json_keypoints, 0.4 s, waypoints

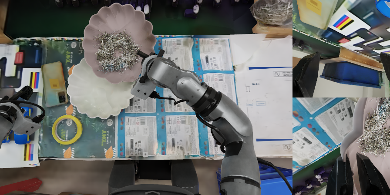R 374 16 139, 48 23 -84, 30 86 41, 11. L 273 403 114, 59 26 -76, -57 80 -17, 79. Camera 152 0 697, 20 3 -98, 1 -100 -3
{"right": {"points": [316.3, -11.9, 240.3, 369.6, 3.1, 132.8, 378.9, 29.3, 145.4]}, "left": {"points": [201.9, 371.3, 205.5, 244.9, 443.1, 106.2, 301.6, 363.2, 122.7]}}

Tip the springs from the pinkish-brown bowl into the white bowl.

{"right": {"points": [314.8, -8.5, 242.7, 373.8, 9.6, 139.3, 379.2, 27.0, 147.4]}, "left": {"points": [202.0, 371.2, 205.5, 245.1, 443.0, 106.1, 301.9, 362.7, 122.8]}}
